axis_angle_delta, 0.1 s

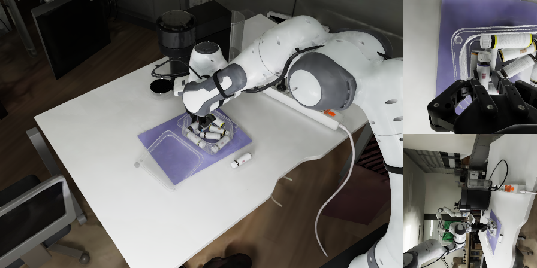R 700 114 41, 10 4 -99, -96 -24 -10, 32. Camera -30 518 959, 56 -32 -76, -50 -87 0

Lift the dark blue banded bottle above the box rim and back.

position: 0.5 -0.3 -0.2; rotation: -0.76 -0.30 -0.57 1.6; gripper: 3.3
